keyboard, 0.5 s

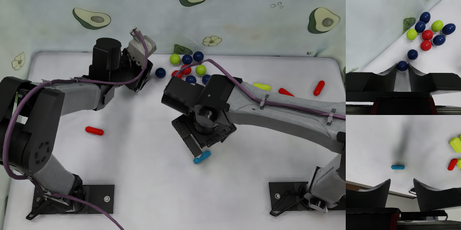R 92 740 179, -3 100 1, 84 2 55, 70. L -80 795 412, 58 57 58, 71 0 -71, 33. Camera 819, 0 94 33, 100 0 0

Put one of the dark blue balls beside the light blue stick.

R> d111 r3 w62 i1 q9 l2 x5 L> d5 r57 w2 i2 x33
